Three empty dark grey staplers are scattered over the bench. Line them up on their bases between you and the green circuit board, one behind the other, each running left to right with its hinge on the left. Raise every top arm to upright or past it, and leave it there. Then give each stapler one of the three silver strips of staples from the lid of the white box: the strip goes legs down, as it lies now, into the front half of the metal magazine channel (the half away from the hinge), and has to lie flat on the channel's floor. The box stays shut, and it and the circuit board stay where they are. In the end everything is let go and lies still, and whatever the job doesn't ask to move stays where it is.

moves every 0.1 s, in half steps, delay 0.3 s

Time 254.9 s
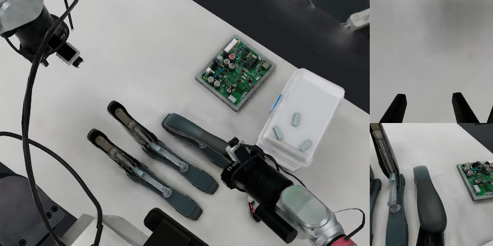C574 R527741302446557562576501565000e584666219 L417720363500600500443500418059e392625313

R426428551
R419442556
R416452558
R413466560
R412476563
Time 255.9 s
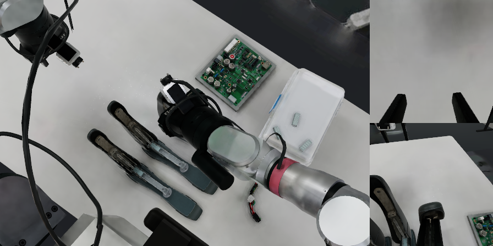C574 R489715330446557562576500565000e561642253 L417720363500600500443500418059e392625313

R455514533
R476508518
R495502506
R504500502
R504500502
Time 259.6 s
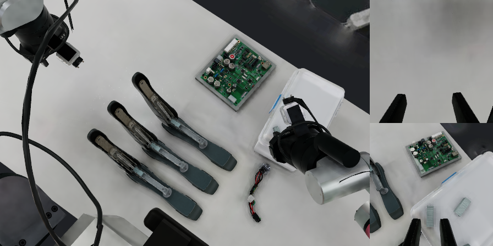C574 R561726311479582554593500536024e585639225 L417720363500600500443500418059e392625313

R501520502e504538492
R500518500
R501510502
hold
R503500500499500498475
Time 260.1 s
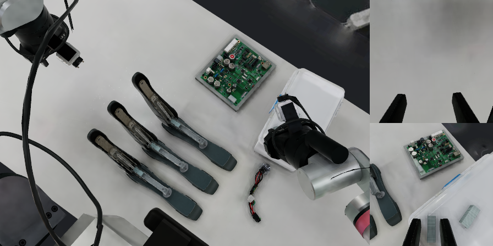C574 R559731313480582554594500535024e585644227 L417720363500600500443500418059e392625313

R503500500499500498475
R501498502500500500488
R500500500500500500490
R500500500500502500490
R502500499500500500490
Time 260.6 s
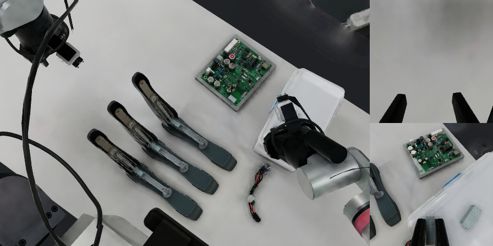C574 R560732314480582554594500535011e584645227 L417720363500600500443500418059e392625313

hold
hold
hold
hold
R494472499
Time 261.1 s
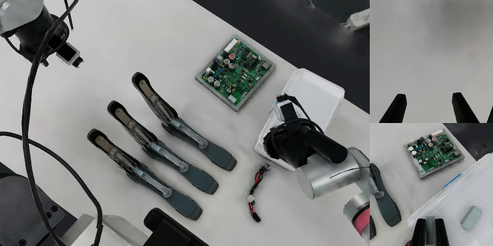C574 R559732314479582554594500535011e584645227 L417720363500600500443500418059e392625313

R486440501500496500490
R440470509502478499490
R399520511500466500490
R374550507498462501490e473558544
R380548508501462502490e469562542
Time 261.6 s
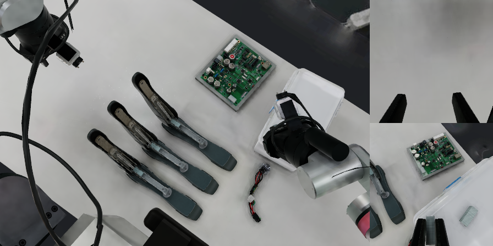C574 R557726314478582553592500538011e584643227 L417720363500600500443500418059e392625313

R379550506500462503490
R380548508498464501490
R381548506498464501490
R381546506500464503490
R419552504500476503490e448564523
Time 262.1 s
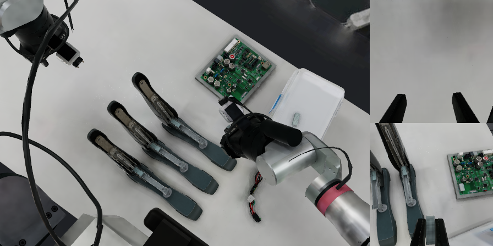C574 R528737316462582543574499567011e576654237 L417720363500600500443500418059e392625313

R455556503500488503490e460562509
R484550499
R489536498
R494518502
R494506502
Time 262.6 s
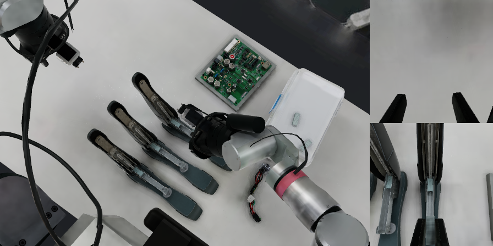C574 R509750317454582533558500581011e564668245 L417720363500600500443500418059e392625313

R494498502
R496498501
R496498501
R494498499
R497500500
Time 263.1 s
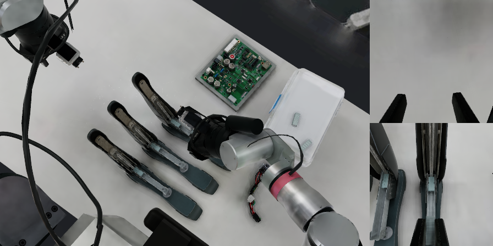C574 R508754317453582533558500581010e562671245 L417720363500600500443500418059e392625313

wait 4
R500504500
R500508500
R500512500
R500512500
R500508500
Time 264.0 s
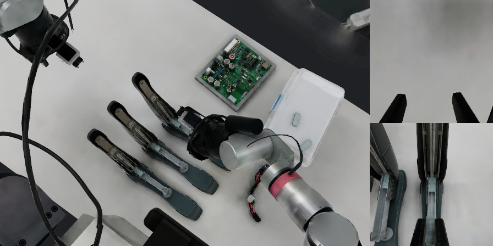C574 R508754317453582533558500582010e562671245 L417720363500600500443500418059e392625313

R501506502
R500504503
R500504500
R500504500
R500504500
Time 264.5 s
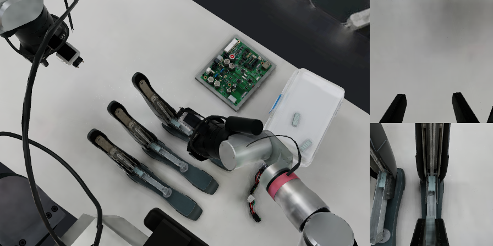C574 R508756317453582533558500582010e560673245 L417720363500600500443500418059e392625313

R500504500
hold
R501504502
R501504502
R502504499
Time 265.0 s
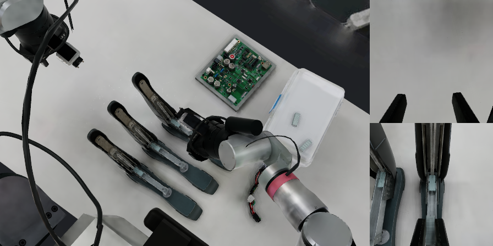C574 R508757317453582533558500582010e560674245 L417720363500600500443500418059e392625313

R502504499
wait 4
R499500498499502498514
R499500498500502500510
R498498501502500499507
hold
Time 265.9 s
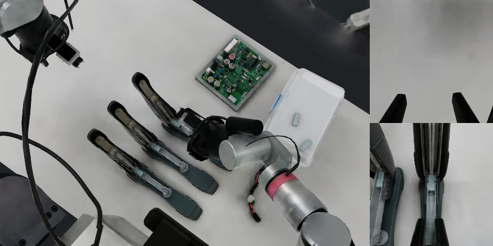C574 R508758317453582533558501581011e560674245 L417720363500600500443500418059e392625313

hold
hold
R504480499
R506462498
R522432499500506500500
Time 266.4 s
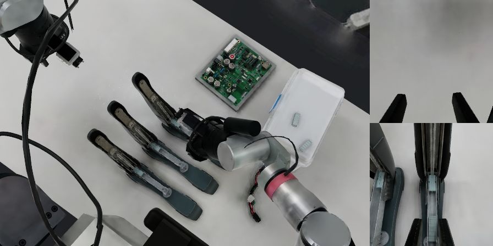C574 R507758317454582533558500581020e560673245 L417720363500600500443500418059e392625313

R535416494500512500500
R560410498502526499500
R572414500502538499500e559434465
R578414503502542499500e552440460
R577414504502544499500
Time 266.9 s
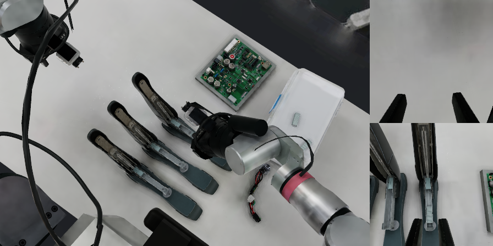C574 R512743316456582537565501576020e568663243 L417720363500600500443500418059e392625313

R582416505502544499500
R584422504502544499500
R597444504502552499500
R602462505502560499500
R610492502500564497505
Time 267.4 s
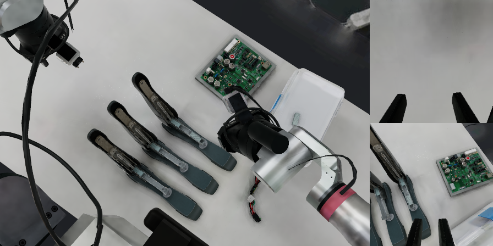C574 R533722316474582551590501544020e580648234 L417720363500600500443500418059e392625313

R610510502502564499505
R605524499500562500500
R599526500500558500500
R557536508500534500500e493536507
R521546512500510500500e491540511
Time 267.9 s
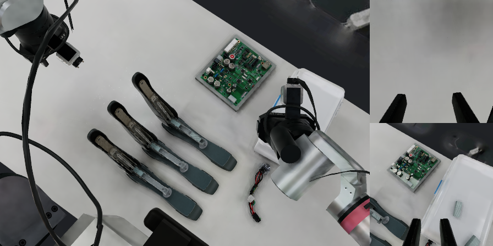C574 R560718317506582557599500489024e584645228 L417720363500600500443500418059e392625313

R500530507
R500510503
R497502502
R497502502
R497500502
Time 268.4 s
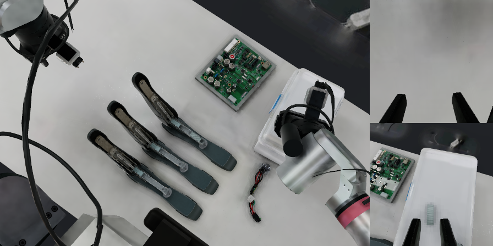C574 R572725319518582554595500469024e583651229 L417720363500600500443500418059e392625313

R496500501
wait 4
R504512509500502500500
R508522519500504500500
R509526516
R507524513500504500500
R504522505
R500520500
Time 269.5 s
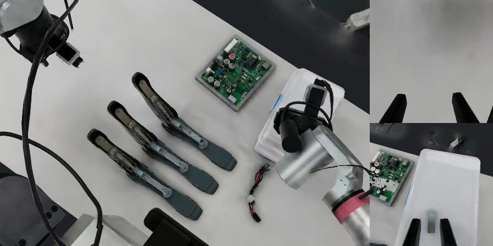C574 R572728321519582554594500467024e582653231 L417720363500600500443500418059e392625313

R502512499
R502506499
R503502500500500500475
R502502499500500500475
R502502499500500500488
